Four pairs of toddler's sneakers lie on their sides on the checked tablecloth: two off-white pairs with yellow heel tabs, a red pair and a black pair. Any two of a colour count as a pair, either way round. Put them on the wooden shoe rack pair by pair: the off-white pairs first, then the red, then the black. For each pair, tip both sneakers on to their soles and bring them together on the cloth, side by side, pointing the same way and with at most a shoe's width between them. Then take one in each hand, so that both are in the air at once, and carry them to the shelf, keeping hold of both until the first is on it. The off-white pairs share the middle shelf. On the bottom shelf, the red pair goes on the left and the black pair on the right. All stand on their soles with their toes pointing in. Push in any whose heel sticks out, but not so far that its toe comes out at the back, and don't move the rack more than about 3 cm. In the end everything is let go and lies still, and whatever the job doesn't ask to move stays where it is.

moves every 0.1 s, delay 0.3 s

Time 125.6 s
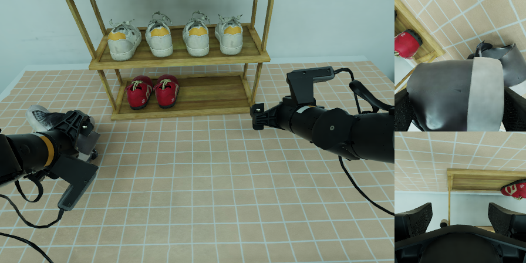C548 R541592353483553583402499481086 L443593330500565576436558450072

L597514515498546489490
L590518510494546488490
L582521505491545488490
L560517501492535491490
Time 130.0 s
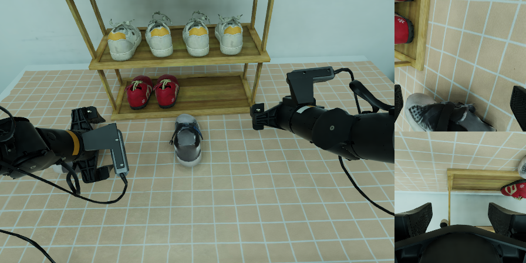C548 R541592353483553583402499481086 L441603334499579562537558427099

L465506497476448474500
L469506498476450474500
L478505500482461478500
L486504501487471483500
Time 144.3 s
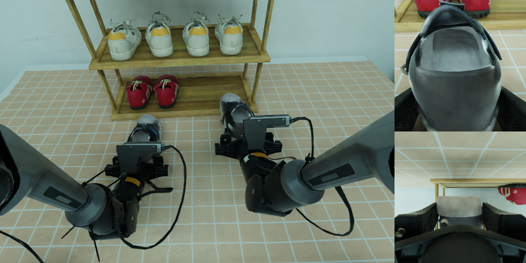C548 R525608349494535593400500493066 L463621342498539592600501501066

R499490522 L503456505
R498494525 L504460505503499497490
R498498517 L504473504502500497490
R498500509 L504482504502500497490
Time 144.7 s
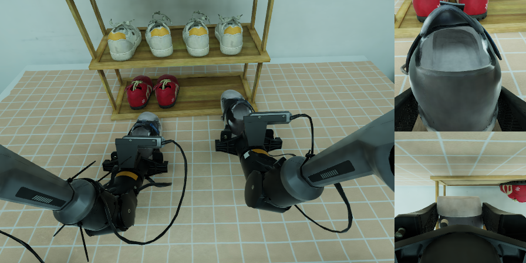C548 R525605352495533594400499494066 L464614342499541591600503500066

R499500503 L504487504502500498490
R499499502 L504488504502499498490
R499499502 L504488504502499497490
R499499502 L504488505502500497490
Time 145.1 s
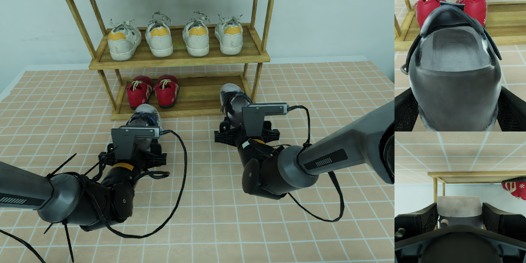C548 R525605356494533594400499494066 L464610342499541591600503500066

R499499502 L504488505503500497490
R499499502 L504488505503500497490
R499499502 L504487505503500497490
R499499502 L504487505503500497490
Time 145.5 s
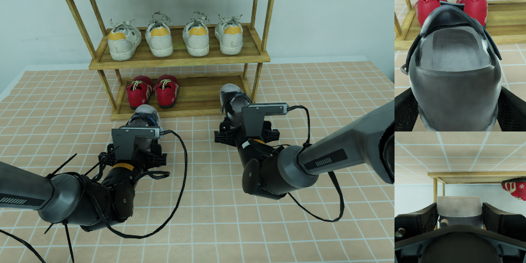C548 R525605356494533594400499494066 L464610342498542591600503501066

R499499502 L504487505503500497490
L504487505503500497490
L504487505503500497490
L504487505503500497490
L503489505503500498490
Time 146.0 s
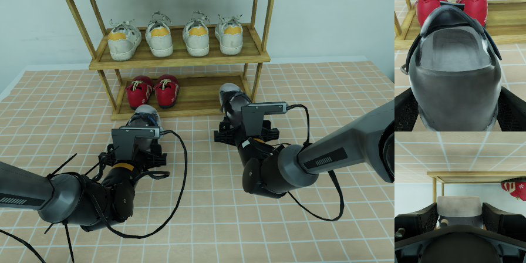C548 R525605356494533594400500493066 L464610342498542591600503501066

L502493503
L501496502
L500497502
L500497502
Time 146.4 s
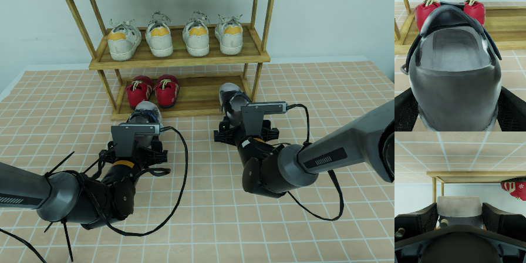C548 R525605356494533594400500493066 L465608343499540592600501501066

R499500510 L505497502
R498500520 L510496502502501500490
R498502542 L522495502503502500490
R497504558501499500490 L530496502504503501490
R498510567 L536497504505503501490
R497514567 L537497506505503501490
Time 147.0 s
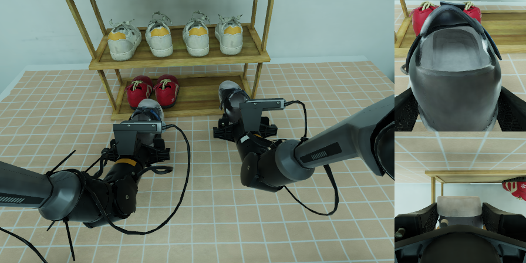C548 R524605363494532594400500494066 L468607344501539592600499499066

R497519559 L531498509504502501490
R497520551498499499490 L524499512504501501490
R498521537497499499490 L512500510
R498520528496500500490 L505501507
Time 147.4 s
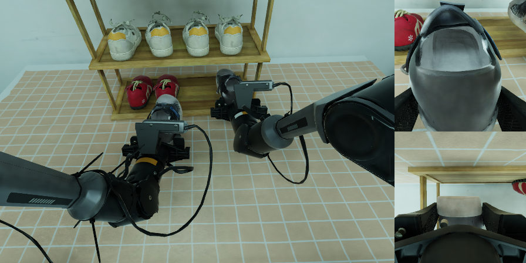C548 R523610385493532595400499493066 L481605346506534594600499494066

R499517517495500500490 L501501504
R499515510495500500490 L499501503
R500510504496501501490 L498501502
R501508501497501501490 L498501502
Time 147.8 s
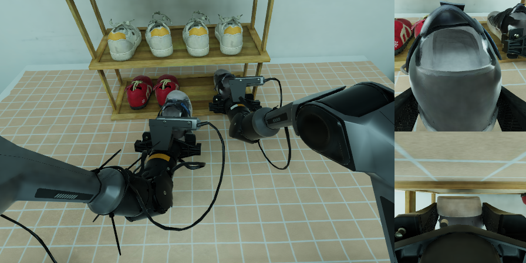C548 R522618396493536593400501492066 L485605348507533594600499493066

R501508498497501501518 L498501502
R501508497497501501518 L498501501
R501506487497501501516 L497502501
R501505478497501501500 L497502501
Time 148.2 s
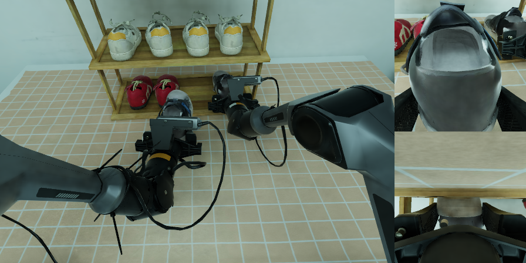C548 R521619397493537593400501492068 L485605348507532594600499493066

R502502463497501501500 L497502501
R501494453 L497502501
R498490456 L497502501
R498490463 L498501501
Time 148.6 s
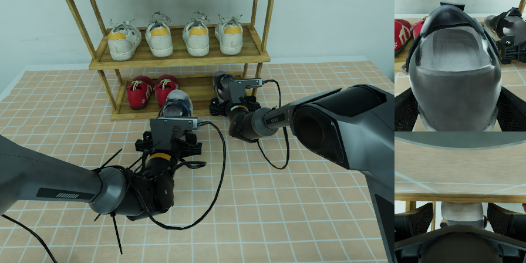C548 R523621393494540592400502493083 L485605348507532594600499493066

R498493477 L498501501
R499496487
R499498493
R499499494
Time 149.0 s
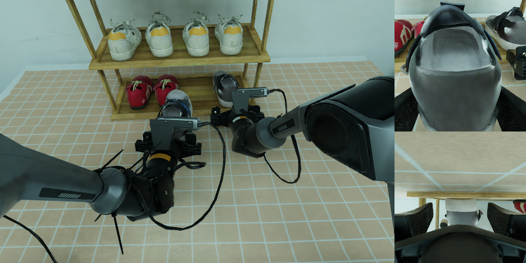C548 R523618381494540592400501493083 L484605348506532595600500494066

R499499494
R499499496
R499499497
R499499497
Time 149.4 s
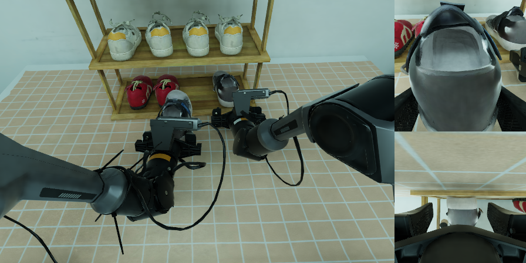C548 R524618380494539592400501493083 L484605348506532595600501494066

R499499497
R498499497
R499499497
R499500498
hold
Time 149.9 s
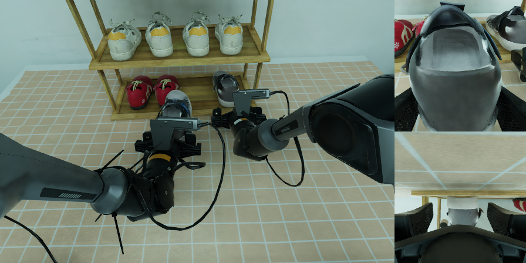C548 R524618380494539592400500493083 L484606348506532595600501494066

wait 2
R506495494
R512490489
R527477478500499501500 L503499505
R541467470 L505499509
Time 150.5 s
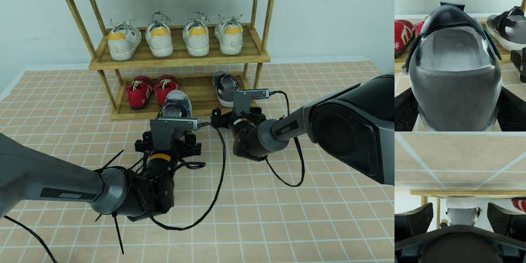C548 R524617379494539592400500493083 L484606348506532595600501494066

R554460462502499500500 L512498520498500500490
R559459458503499500500 L517499528497501500490
R556463455503499500506 L526501542496502500490
R553466455502499500506 L531504551497502501490
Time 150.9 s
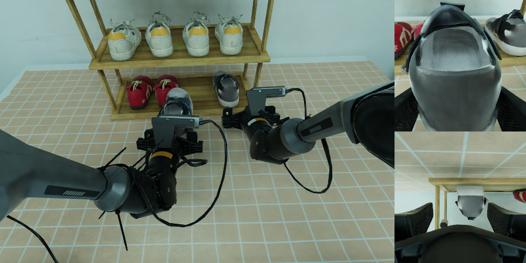C548 R535607370493538592400500492083 L486604352505531595600500495066

R540476464 L530510561498501501490
R529486472 L526514565499501501490
R515497484 L516520563
R508503492 L509522558
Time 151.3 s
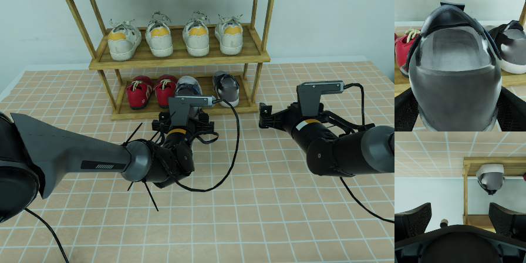C548 R553593357492533594400499491089 L494604369504531595600500495066

R504505497 L505523547497502500490
R503506498 L504523539496502500490
R503506498 L505522527495502500490
R503506498 L506520518494503500490
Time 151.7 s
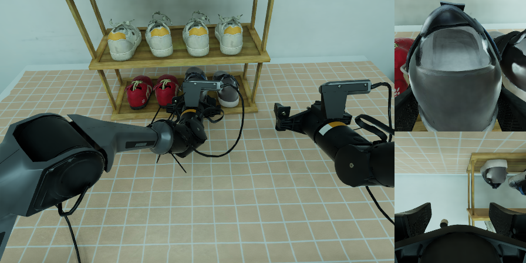C548 R556591353491533594400499490089 L496612389503532595600501497066

R503505499 L507516508494503500490
R503505499 L507513503494503499490
R502504499 L507507501496503499519
R502503499 L507505499497503499519
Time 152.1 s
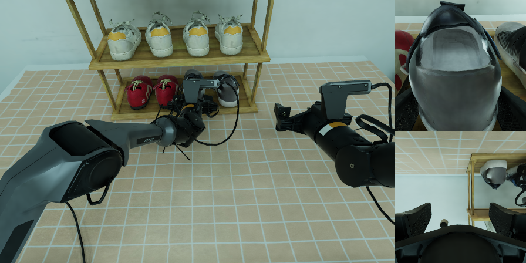C548 R556591353491534594400499490089 L495619397502536593600502497066

R501503499 L507505495497504499516
R501504500 L506506490497503499500
R501504500 L505505477497503499500
R501504500 L504501465497503499500
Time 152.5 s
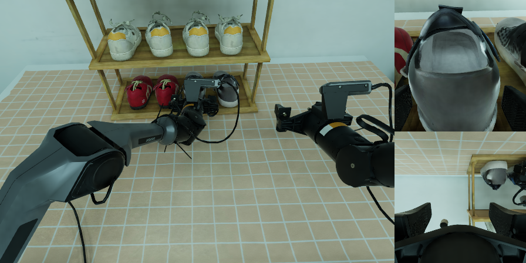C548 R556591353491534594400499491089 L495619398502537593600502497083

R501504500 L498492452498503499500
R501503500 L493485445499504499500
R501503500 L473478448500504500500
R501503500 L457473453500505500500
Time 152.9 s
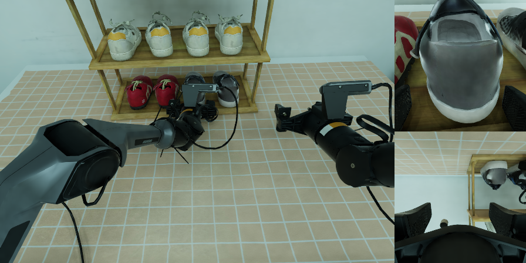C548 R556591353491534594400499491089 L494620389502539592600502497083

R501502500 L443470459501506500500
R502502500 L434468463501506499500
R502501500 L431468465502506499505
R501502500 L431469464501506498505
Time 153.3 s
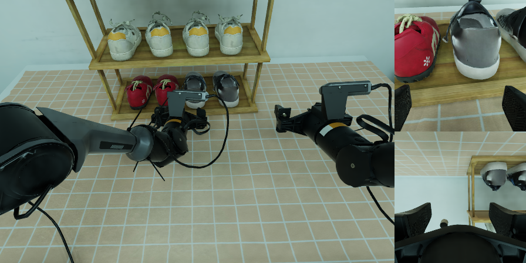C548 R556592353491535593400499490089 L482611373505539592600503493083

R501502500 L436473463501506499500
L439476463499506499500
L454486468498505500500
L467495474496504501500
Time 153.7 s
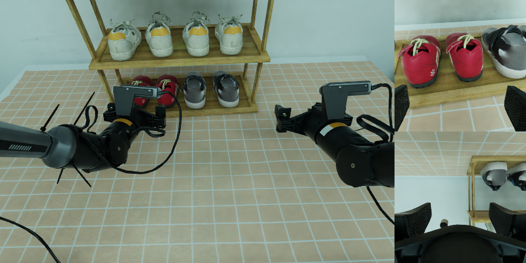C548 R556592353491535593400499491089 L458597363509533594599502489087

L484504482495503501500
L494509488495502501500
L499511491495501501500
L499512492495501501500
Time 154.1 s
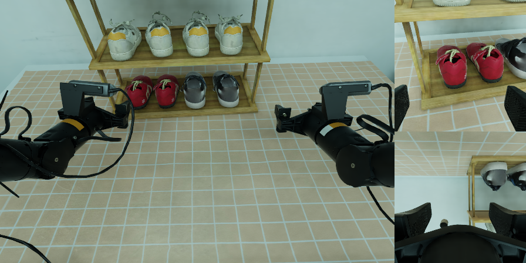C548 R556592353491535593400499491089 L444589356512531594599502486087

L499511493495501500500
L500511493495501500500
L500511493495500500500
L499511493495500501500
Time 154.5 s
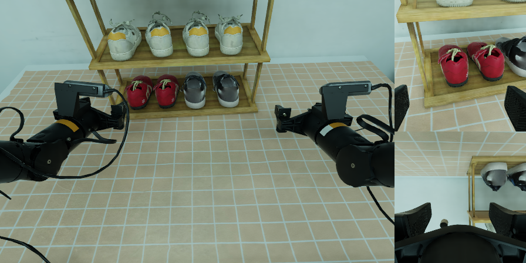C548 R556592353491535593400499491089 L445589355513531594599502485087

L499511493495500501500
L499511493495500501500
L499511493495500500500
L499511493495500500500
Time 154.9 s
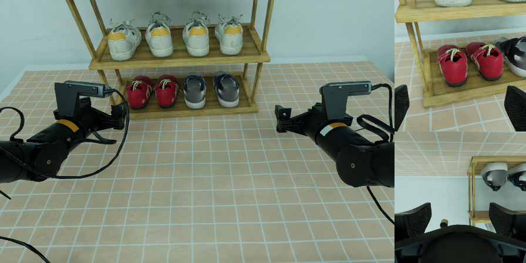C548 R556592353491535593400499491089 L445589355514531594599502485087

L499511493495500500500
L499511493495500500500
L499511493495500500500
L499511493495500500500
L499510494496500500500
L500506496
L500503498
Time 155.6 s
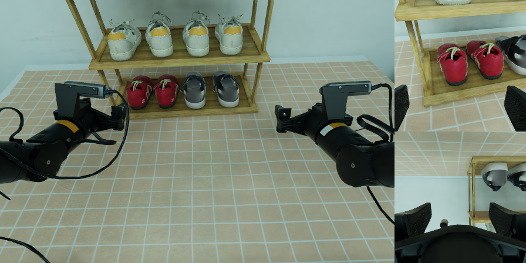C548 R556592353491535593400499491089 L445591354514533594599502485087

hold
hold
hold
hold
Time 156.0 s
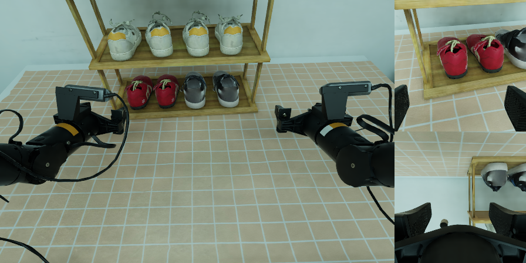C548 R556592353491535593400499491089 L444592354514534593599502485087

done
